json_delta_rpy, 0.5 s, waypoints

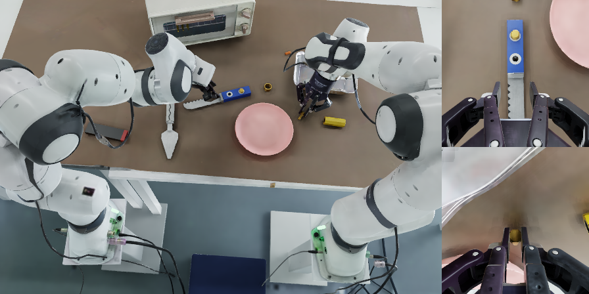R 390 -271 10, -37 25 -89, -55 -83 0, 15. L 419 45 60, 16 -42 -89, -94 -34 -1, 43. Camera -223 -1 1111, 38 1 -92, 7 -100 2

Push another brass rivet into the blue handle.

{"right": {"position": {"x": 0.6, "y": 13.5, "z": 50.7}, "rotation": {"roll": 4.5, "pitch": -4.1, "yaw": 5.2}, "grip": 0.00}, "left": {"position": {"x": -3.4, "y": 48.3, "z": 19.0}, "rotation": {"roll": 0.1, "pitch": -0.1, "yaw": 0.0}, "grip": 0.50}}
